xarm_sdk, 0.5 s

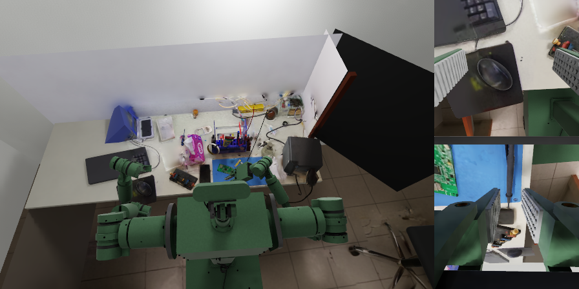R 349 -54 69, 5 57 -82, -100 8 0, 24. L 398 432 198, 31 -1 -95, -2 -100 1, 85. Camera -158 12 1395, 50 -1 -86, -6 -100 -2
right.set_servo_cartesian([348.6, -54.5, 69.0, -179.9, 35.0, -94.6])
right.set_gripper_position(237)
left.set_servo_cartesian([398.2, 432.2, 198.2, 179.7, -18.3, -1.1])
left.set_gripper_position(850)

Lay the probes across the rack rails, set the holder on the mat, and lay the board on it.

right.set_servo_cartesian([351.7, -35.0, 33.0, -179.7, 35.0, -95.5])
right.set_gripper_position(245)
